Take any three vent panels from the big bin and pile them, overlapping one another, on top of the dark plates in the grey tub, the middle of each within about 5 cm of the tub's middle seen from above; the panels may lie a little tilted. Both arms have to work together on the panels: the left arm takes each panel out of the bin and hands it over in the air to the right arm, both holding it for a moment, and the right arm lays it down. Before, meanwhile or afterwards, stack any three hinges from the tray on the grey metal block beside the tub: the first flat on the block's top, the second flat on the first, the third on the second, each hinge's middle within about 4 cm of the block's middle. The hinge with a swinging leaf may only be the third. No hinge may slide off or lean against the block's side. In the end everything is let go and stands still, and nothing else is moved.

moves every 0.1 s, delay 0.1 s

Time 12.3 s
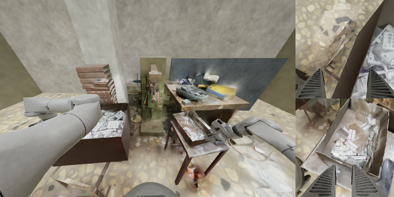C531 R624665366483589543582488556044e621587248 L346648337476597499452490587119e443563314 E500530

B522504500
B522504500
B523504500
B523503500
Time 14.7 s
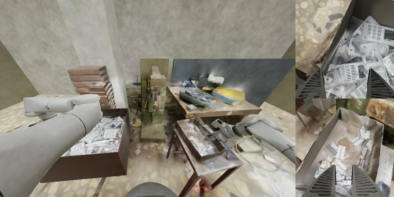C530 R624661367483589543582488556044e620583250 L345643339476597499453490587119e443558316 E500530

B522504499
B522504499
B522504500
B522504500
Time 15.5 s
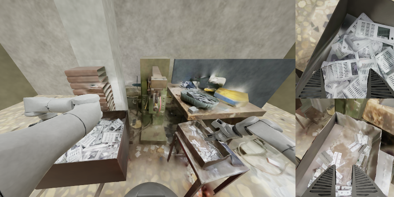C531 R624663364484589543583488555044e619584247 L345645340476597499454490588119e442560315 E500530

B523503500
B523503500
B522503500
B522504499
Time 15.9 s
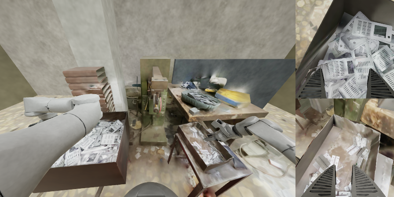C529 R625663366484589543582488556044e621584249 L346645339476597499453490588119e443560315 E500530

B522504500
B522504500
B522504500
B522504500
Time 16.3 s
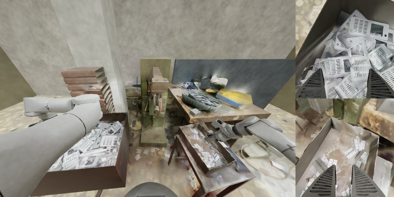C530 R623663363484589543583488555044e618584246 L345645339476597499454490588119e442560315 E500530

B522504500
B522504500
B522504500
B523504500
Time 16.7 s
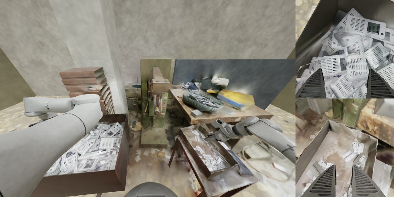C531 R626664366484589543583488555044e620586249 L347646342476597499454490588119e444561318 E500530

B523504500
B523504499
B523504499
B522504500
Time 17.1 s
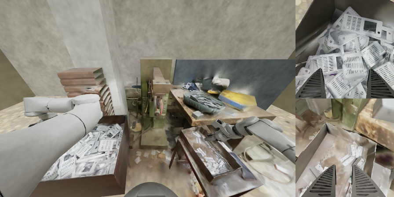C531 R622665359484589543583488555044e616587242 L343648335476597499454490588119e440563311 E500530

B522503500
B522503500
B522503500
B522504500
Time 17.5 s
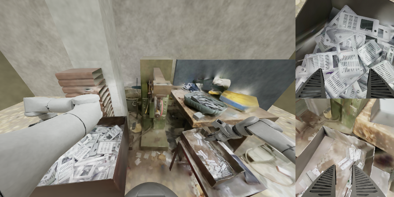C531 R627660365484589543583488555044e622582248 L348642342476597499454490588119e445557317 E500530

B517503500
B512503500
B508503500
B505502500
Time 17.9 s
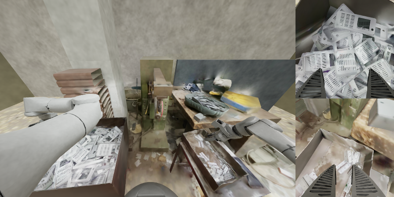C530 R621661365484589543583488555044e616583248 L342643340476597499453490588119e439559316 E500530

hold
hold
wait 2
R500505503 L499506500
R500511507499499500500 L498513500500498500500
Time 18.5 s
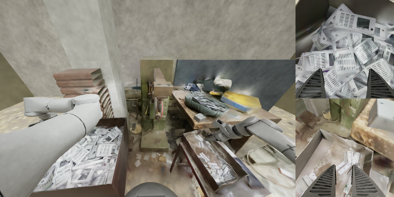C530 R621662365484589543583488555044e616583248 L342644340476597499453490588119e439559316 E500530

R501523516 L496528500500495499500
R501530524 L494538501500494499500e490501498
R500533530 L493544499499493499500e486502497
R500535533502500500500 L491541505500492499500
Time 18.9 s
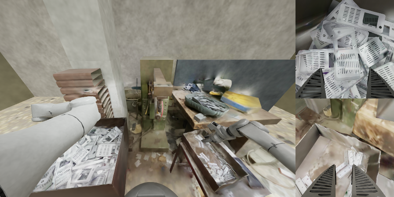C530 R620674369483590541582490557044e612586255 L341657339478598497448491585119e437561314 E500530

R499528528 L492535501500494500500
R499520522 L494528498500497500500
R499515513 L496519499e490499498
R499511508 L497514499e492495501
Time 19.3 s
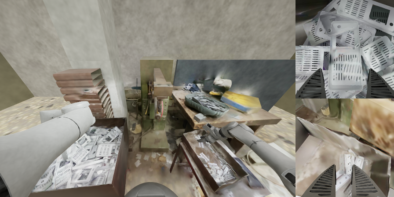C530 R619686378483589542582489557044e606590264 L339670340479598495442492581119e432565312 E500530

R499507504 L497504504
R500504502 L498503502
R501502501500500499475 L499503501500500500460
R502501500500500499475 L499503500500500500460
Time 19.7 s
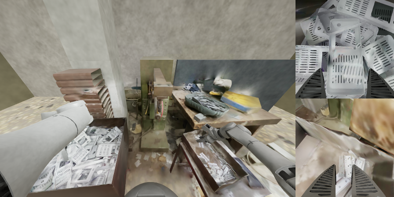C530 R619688379483589542582489557038e604590266 L339673340479598496442491581109e430564312 E500530

R502501500500500500487 L499502499500499500478e497493503
R502501500500500500488 L500501499500499500483e498493503
R502495498500500500488 L499493500500499500483
R501490495 L500486500500500500483
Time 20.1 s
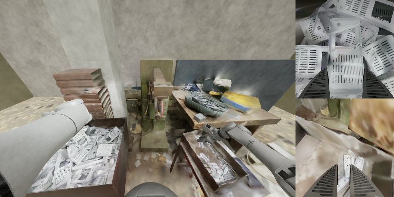C530 R619688379483589542582489557032e604590266 L338673340479598495442491581094e430562312 E500530

R499480486 L500476500
R496473479 L502469501
R494468474 L501472505500504501490e506477510
R492467472 L500479508500508502490e507482508
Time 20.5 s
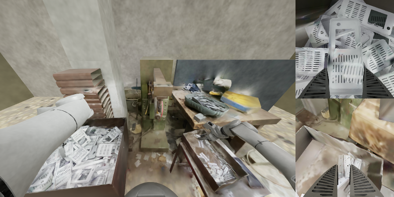C530 R618676376483588544582488556032e609588260 L338664339478597495442491581094e432557315 E500530

R494477477 L499488512502509503490
R496489482 L498495509501509503490
R498496490 L501500504500506501490
R499501494
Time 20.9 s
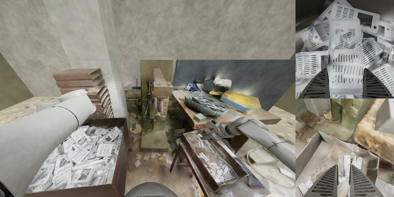C530 R616667370483589543581488557032e613585253 L337659343474597499452488587094e434554317 E500530

R500502496
R501502497
R501502497
R500501498
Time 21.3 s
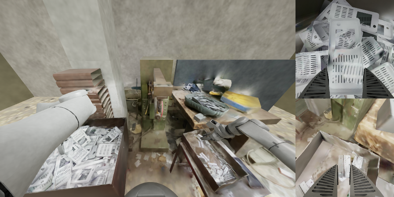C530 R616667369483589542581488557032e614585252 L337659343474597499453488587094e434554317 E500530

R500501498
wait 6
R500494503501502501490 L499499502500504502490
R500488506501504503490 L498499505500507504490
R496473510503506507490 L499500510500515506490
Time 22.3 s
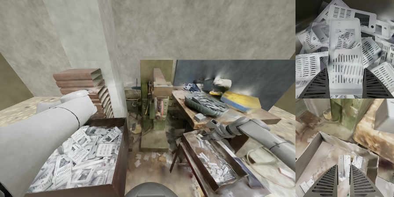C530 R616665369483589543583489555032e614585252 L336659344472596500457487589094e435556316 E500530

R492457515506507510490 L497500514501523508490
R487447519509505511490 L501502514501526509490
R483445521510503512490 L504504512500527510490
R493449533507508508490 L506505511499526510490
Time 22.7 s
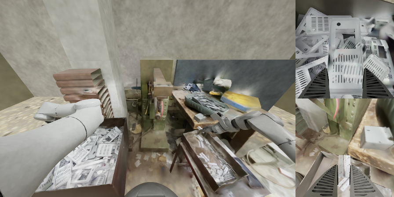C530 R613646376475581553588496547032e614584254 L333655351460591514490481598094e440565312 E500530

R503454544503513505490 L506506507499525509490
R513462550500518501490 L506504506499524508490
R520472548497521499490 L507504503499523509490
R516480537498517499490 L508502503500523509490
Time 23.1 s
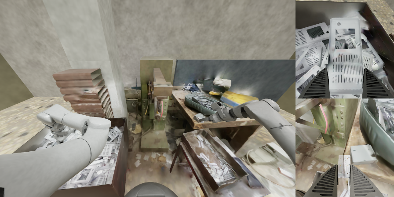C530 R615633391482580558596501529032e611583267 L335653360456584531529481594094e443582301 E500530

R511483527500511499490 L509501501499523510490
R507494517499508499490 L510497500499524511490e495532457
R509496514499507499490 L513493502500526512490e496528456
R518498515499508497490 L523483509502529514490
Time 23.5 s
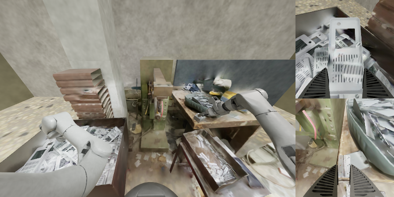C530 R617630399491581558599501514032e608579279 L341650365458577548563486577094e440596284 E500530

R515502518498509498490 L531479507502530516490
R509509514499506499490 L535481501501526514490
R506513511 L537483499500522513490
R501515507 L527488498500515509490
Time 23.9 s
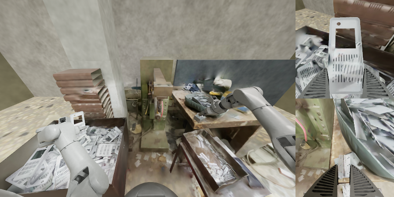C530 R622634404497583556600500505032e608575284 L357640370467568566589498546094e440605265 E500530

R501513504 L518494498500509505490
R501508503e504497497 L508496499500504503490e494502487
R501504501e505496497 L502498500e494501493
R506498502 L496500497
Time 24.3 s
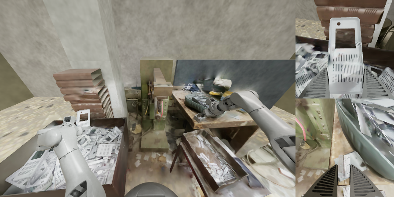C530 R621638405497583556600500505032e608576284 L364637370471565570594504534094e440607257 E500530

R504499502 L497500499
R503499502 L497499500
R503499502 L498499500
R503499502 L498499500
R502499502 L498499500
R502499502 L498499500
R502499502 L498499500
R501499502
R501499502
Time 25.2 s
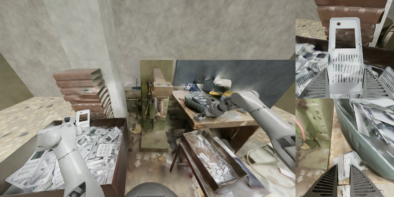C530 R622638405497583556600500505032e608575283 L364637370471565570594505535094e439607257 E500530

R501499502
R501499502
R501499502
R501499502
R501499502
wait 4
R500501500500500500518 L507498501500503501490
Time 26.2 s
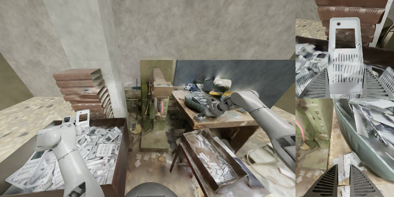C530 R622638406498583556600499505032e608575284 L363637369471565570594505535094e439608256 E500530

R500502500500500500518 L514495502500506503490
R500496498500500500513 L531492502500511505490
R500490496 L542489501500514507490
R499482492e513489494 L555490497499518509490e490503461
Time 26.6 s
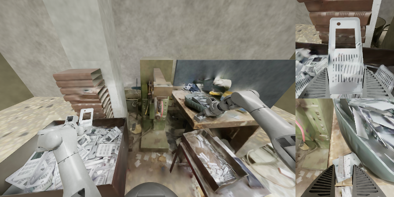C530 R622636406498582557600499505047e609575283 L372634371475563573596509525094e439608251 E500530

R498477490500499500500e516486492 L564491496498521510490e482501456
R489481490503491498500 L563497490497520511490
R472491490506484498500 L566500491497521510490
R454505484507477497500 L567503491497522509490e480495472
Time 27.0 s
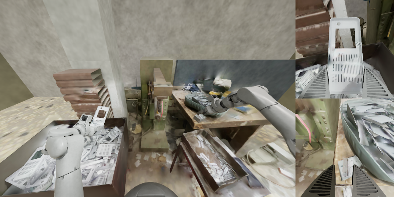C530 R617628404493580560599498513047e615571278 L399630370488562578597523496094e435608238 E500530

R444511481508472495500 L566505491496522509490e472492477
R440515477506469493513 L564510491496521510490
R438516475505468493513 L565512492496522509490
R438514475504468493525 L565515493497523509490e471491498
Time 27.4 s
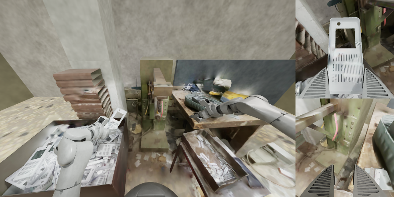C530 R594630398474574562586488550056e622569264 L428632368505565576588533466094e428606230 E500530

R438514474503469492520e499504495 L564517494497523509490e467490505
R439510474502469492529e495509503 L561521493497522509490
R435510472501469493521 L562523495497522508490
R438506472502469493529 L562525497497522507490e480493528
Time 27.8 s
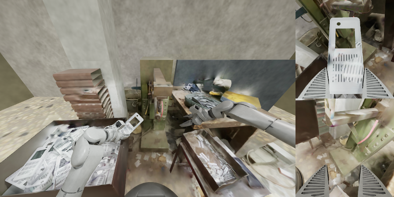C530 R569637386458577548553478582090e622569262 L456640365522570568568539438094e419603233 E500530

R440503473504469493521 L560526498497522508490e479492535
R442504471506470492515 L554528500498521508490
R442505469508471492507e490513506 L554528501498521506490
R449504472509475493500e491513502 L544523501499517505490
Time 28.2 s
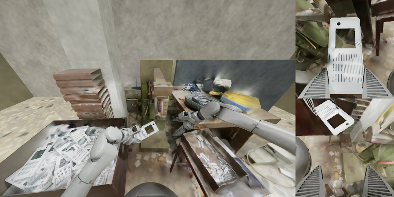C530 R546641373450581532510468594116e620571266 L482651363535575556542541419094e414601245 E500530

R454508472508479494500 L533518502499512504490e496494530
R469507478505486496500 L527516502499510503490e496493528
R479502487504491498500 L520514505500509503490
R490500495502496499500 L513508504500505502490
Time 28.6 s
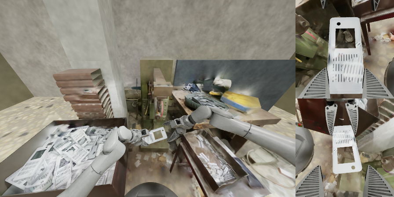C530 R531644364449582528483459590118e618575266 L496660362540578547525540412094e413600255 E500530

R495499498 L505502502
hold
hold
hold
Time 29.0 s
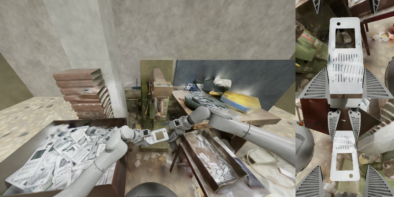C530 R529644363449582527481458589118e618575266 L499661363541578546522541411094e414600257 E500530

hold
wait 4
R499504502
R498508504
R496517508500499499500
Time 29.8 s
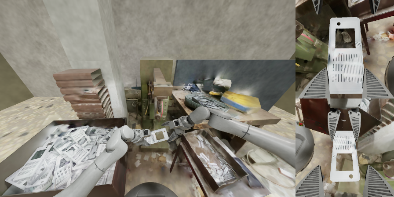C530 R529645363449582527481458589118e617576267 L499661363541579546522541411094e414600258 E500530

R493523512
R492520511
R492517510
R494512508
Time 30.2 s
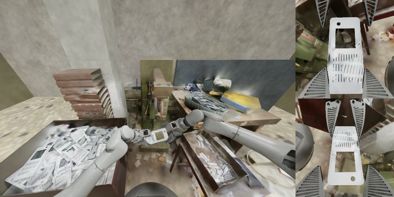C530 R527654366450583526479459589118e613580269 L499661363541579546522541411094e414600258 E500530

R495509506
R497505504500499500460
R498502502500499500460
R499501501500500500477
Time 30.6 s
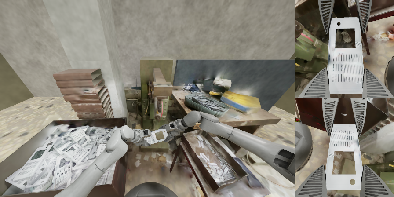C530 R525657368450582526479459589099e610583271 L499661363541579546522541411094e414600258 E500530

R499501500500500500479
R499501500500500500479
R500501500500500500479
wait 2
L500499500500500500521
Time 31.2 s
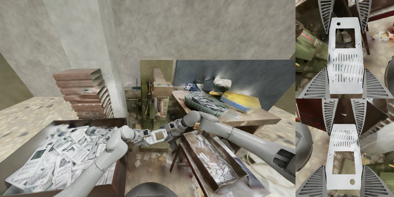C530 R525657368450582526479459589098e610583271 L498661363541579546522541411094e414600258 E500530

L499498499500500500521
L496493496500500500517
L493489493
R506499501 L487480486e479489496
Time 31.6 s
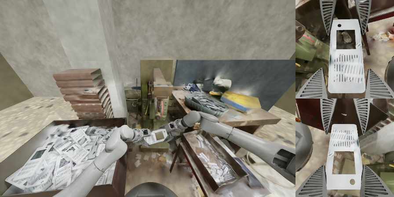C530 R525657368450583526479459589098e610582271 L498659362541579546522541411113e413599257 E500530

R513498502 L481472481501499500500e472484493
R530493506 L472474482507492497500
R543491508 L465480484513486494500
R556487512500500497490 L467491476512484492500
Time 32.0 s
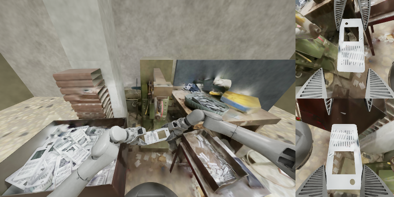C530 R532655370449582526479458589098e613580270 L488646359539572557530548418114e406595247 E500530

R562482515500500495490 L470495474512485491500
R562471524502502494490 L469496476512486489500
R560466527502503494490 L468497476512486487500
R557462528502505496490 L464498477512486486500
